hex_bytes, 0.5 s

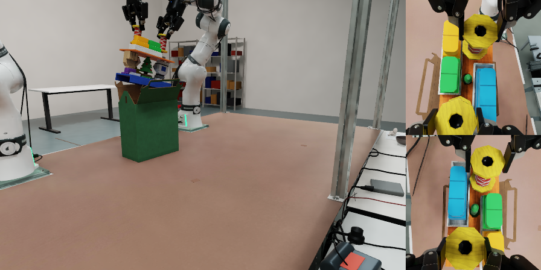R -267 -147 1248, 9 99 13, 76 2 -65, 49. L -172 -122 1316, -37 87 -32, -76 -9 64, 52. Camera 397, 0 24 97, 100 0 0

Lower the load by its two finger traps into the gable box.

7FC7FC802800800800E657FD7FF7FC80C8047FCDD5
